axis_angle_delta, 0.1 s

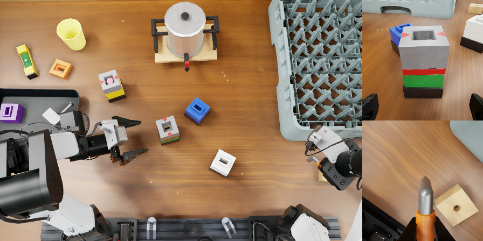R 147 -324 147, 10 10 -99, 65 -76 -2, 15. L 252 143 66, 25 -94 -25, -97 -26 0, 81. Camera 33 24 898, 30 0 -95, -1 -100 -1

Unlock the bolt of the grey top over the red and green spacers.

right position: -2.2 -4.5 -4.2; rotation: 0.25 -0.01 -0.97 13.9; gripper: 0.0
left position: 0.0 0.0 0.2; rotation: -0.96 -0.25 0.09 0.3; gripper: 8.2
